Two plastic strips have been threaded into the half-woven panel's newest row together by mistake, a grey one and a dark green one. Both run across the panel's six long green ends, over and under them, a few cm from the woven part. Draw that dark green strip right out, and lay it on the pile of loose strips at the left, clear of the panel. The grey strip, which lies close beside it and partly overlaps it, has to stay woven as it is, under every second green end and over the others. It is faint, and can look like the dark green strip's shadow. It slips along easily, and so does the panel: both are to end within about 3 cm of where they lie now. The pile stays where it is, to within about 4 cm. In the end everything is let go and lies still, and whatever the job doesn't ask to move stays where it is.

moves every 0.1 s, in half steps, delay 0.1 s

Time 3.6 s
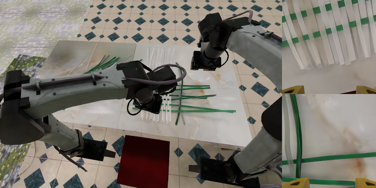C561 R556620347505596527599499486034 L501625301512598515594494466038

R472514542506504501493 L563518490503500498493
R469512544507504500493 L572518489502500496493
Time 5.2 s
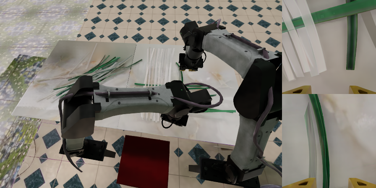C561 R547632356505597524599499486023 L525639294509599513593496463027

R490490521507502500500 L516496499
R490488521510502501500 L514494500
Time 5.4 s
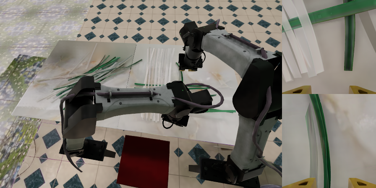C561 R546632356505597524599499486023 L525640293509599513593496463027

R490490518507502500500 L514494500
R492490517507502500500 L514494500
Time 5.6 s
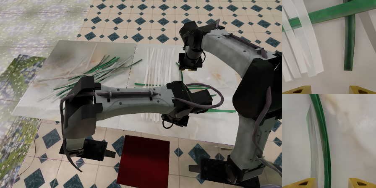C561 R546632357504597525599499486023 L525639293510599513593496463027

R494492513504502499500 L513496501
R497496509 L507500503
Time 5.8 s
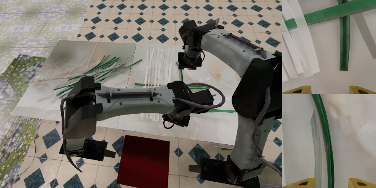C561 R545631358505596526599499485023 L527639293511599513593495463027

R499498506
hold
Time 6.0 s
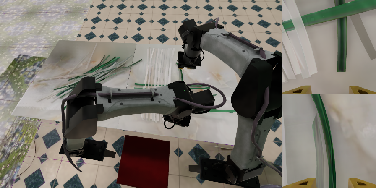C561 R545631359505596527599499485023 L527639293510599513593495463027

hold
hold
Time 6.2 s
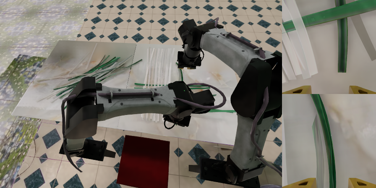C561 R545631359505596527599499485023 L527639293510599514593495463027

R494514494501502494500 L507510500
R490528488501504487500 L514522500501502497500
R486542478501506483500 L517532501502502496495
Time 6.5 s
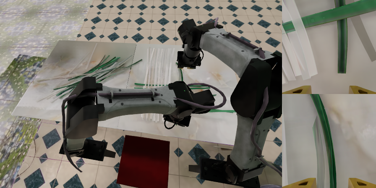C561 R544631360507595529599498484023 L528640294511598514593495463027

R492552469496506479500 L514534500501502497495
R499550472497508481500 L506534498501500502500
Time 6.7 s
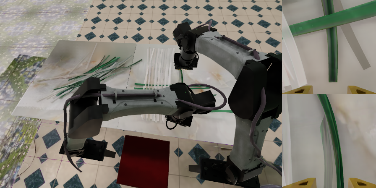C561 R541634358511595529599494484023 L531642294515598515592492462023

R505544478498508482500 L499536496
R510534482496508486500 L495528496
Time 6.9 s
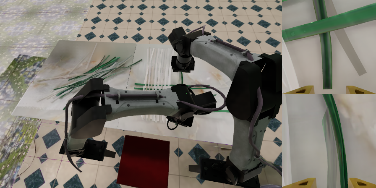C561 R541636357515594530598490483023 L532644294514598515592493462023

R510530482497506488500 L496522498501500502500
R508530483497506488500 L497520499
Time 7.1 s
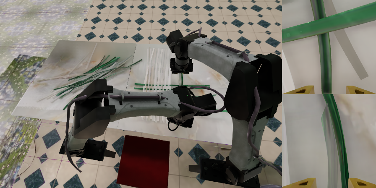C561 R541637356518594529597487481023 L532645294514598515592492462023

R505530482497504488500 L494524499
R504532481495504489500 L491530497
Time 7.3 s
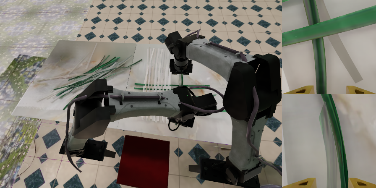C561 R540638356520593530597485481023 L533645295516597516592491462023

R506534480495504489500 L491530497501500504500
R507530481496504491500 L490526495
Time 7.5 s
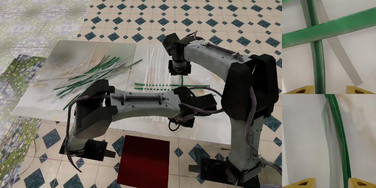C561 R540639355522593529597483480023 L534646295516597516592491463023

R509526485496504493500 L487522494
R510520486497502495500 L485520495
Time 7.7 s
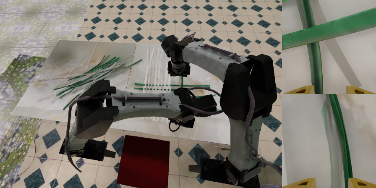C561 R539640355523593530596482479023 L534647294516597517592491462023

R511518488495502496500 L485520495
R510518486495502496500 L485520495
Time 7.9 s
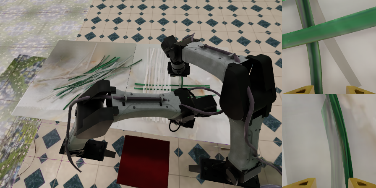C561 R539641355524593530596482479023 L534647294516597517592491462023

R510518486495502496500 L485520495
R510516489 L488514496
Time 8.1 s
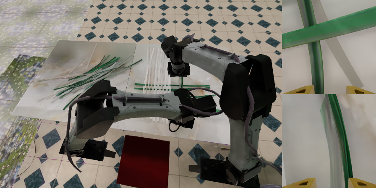C561 R540642354525593529596481479023 L533648294515597517592492462023

R506508494 L494506499
R503502498 L497502499
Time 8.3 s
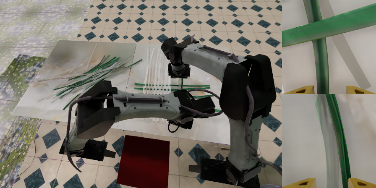C561 R540642354525593528596480479023 L532649294514598516592493462023

hold
hold
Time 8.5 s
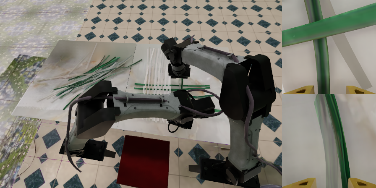C561 R541643353525593528596480479023 L532649294514598516592493462023

hold
hold
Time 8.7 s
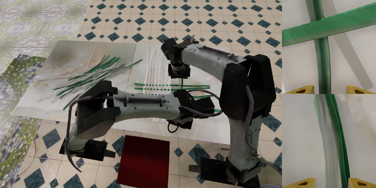C561 R541643353526593527596480479023 L532649294514598516592493462023

R500506500 L500504500
R502512499497500499500 L498508501498500501500
R502516499 L497512499
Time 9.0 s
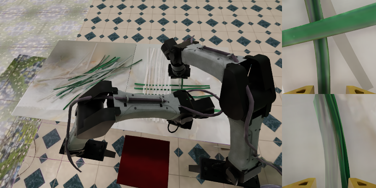C561 R541643353526593527596480479023 L532649294514598516592493462023

R502518499494500499500 L496514498498500504500
R502518499 L494516499
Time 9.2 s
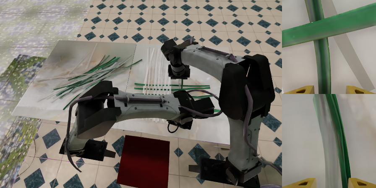C561 R541645353526593526596479479023 L532650294513598516592494462023

R502518499494500499500 L494516499499500506500
R500510500497500499495 L497510499498500504495
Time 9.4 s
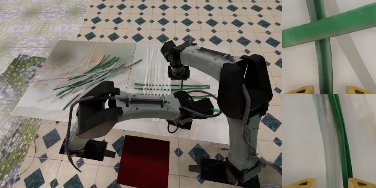C561 R541646353527593525595478479023 L532651294512598516593494463023

R500504500498500501495 L499506498499500503495
R501498502500500500490 L499506498498500501490
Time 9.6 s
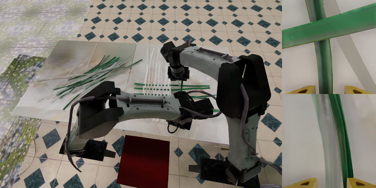C561 R541647353527593524595478480019 L532652294512598516593495463018

R499498503501500502491 L499506498498500501491
R501498502501500502493 L499506498497500502494
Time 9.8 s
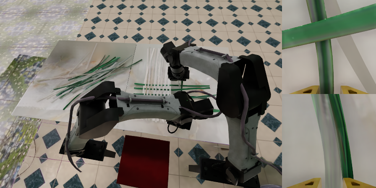C561 R541647353527593524595478480011 L532652294512598517593495463010

R501498502500500500495 L499506498497500502495
R498498501500498500495 L501504497498500501495
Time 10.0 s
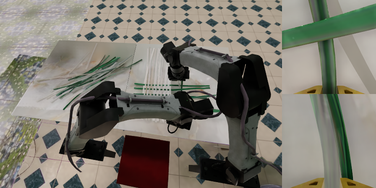C561 R541647353527593524595478480010 L532652294512598517593495463008

R498496501501498502495 L501504497498500501495
R499498503500500500495 L501504497497500502505
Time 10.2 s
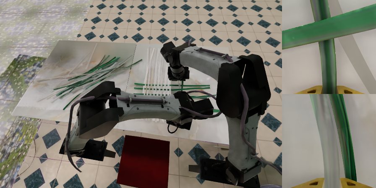C561 R541647353527593524595478480009 L532652294512598517593495463008

R498498501500498500505 L501504497
L501504497
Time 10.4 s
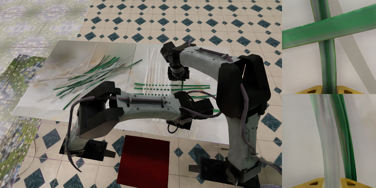C561 R541647353527593524595478480009 L532652294512598516593495463008

L501504497
L501504497
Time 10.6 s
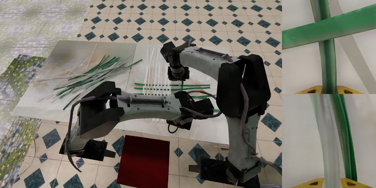C561 R541647353527593524595478480009 L532652294511598516593495463008

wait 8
L499502498500502500500
L499502496500504500500
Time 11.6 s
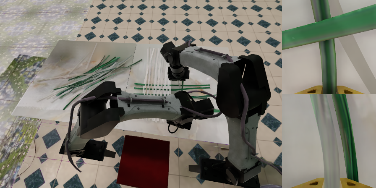C561 R541647353527593524595478480009 L532652294511598516593495463008

L497498492500506500500
L498496489499510498500
L498496482499512498500
L496494476499516498500
L495494467499518498500
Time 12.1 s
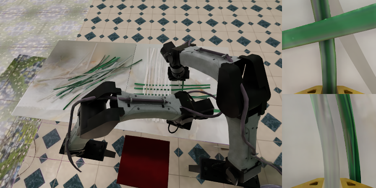C561 R541647353527593524595477481010 L532652294512598517592495461008

L493494459499518498500
L492494462497516499500
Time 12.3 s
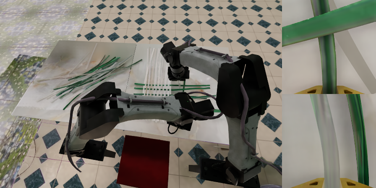C561 R541647353527593524595477481009 L532652292513598517591495459008

L490494466497516499500
L489492469496514498500
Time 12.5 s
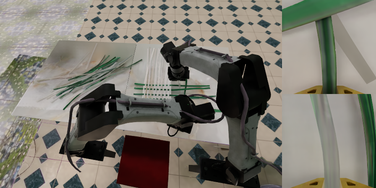C561 R541647353527593524595477481010 L532652291513598516590495457008

L490492466496514498500
L490492466497514499500
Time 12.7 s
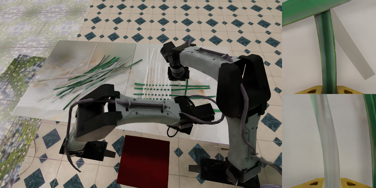C561 R541647353527593524595477481010 L532652289514598516589494455008

L491492468497514499500
L489492469496512498500
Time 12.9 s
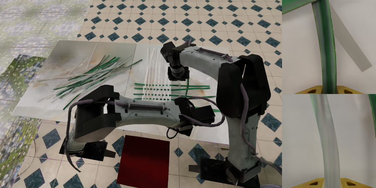C561 R541647353527593524595477481009 L532652288514598516589495454008

L490492473496510498500
L490492478497510499500
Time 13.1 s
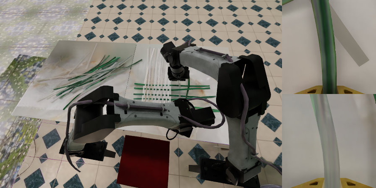C561 R541647353527593524595477481009 L532652287515598516588494452008

L491492482497508499500
L491492482497508499500
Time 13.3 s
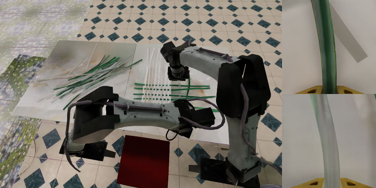C561 R541647353527593524595478481010 L532652287515598516588494452008

L491492482497508499500
L492492484497508499500
L492492484497508499500
L492492484497508499500
L492492484497508499500
L493492485497506499500
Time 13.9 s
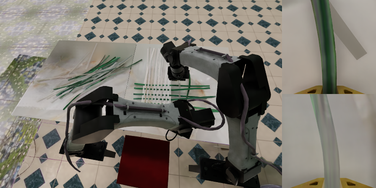C561 R541647353527593524596478481010 L531652286515598515587494450008

L496492493
L499492498
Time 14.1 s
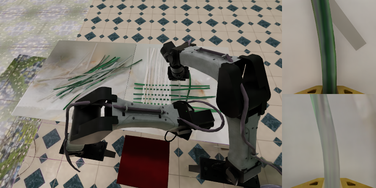C561 R541647353527593524595478480010 L531652284515598514586494449008

L501492502
L502492503
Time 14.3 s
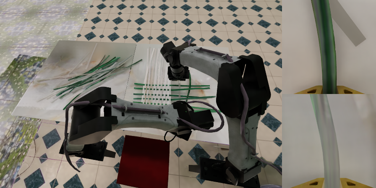C561 R541647353527593524595478480010 L531652284515598513586494449008

L502492503
L502492503
L502492499
L502490496
L501486480501502494500
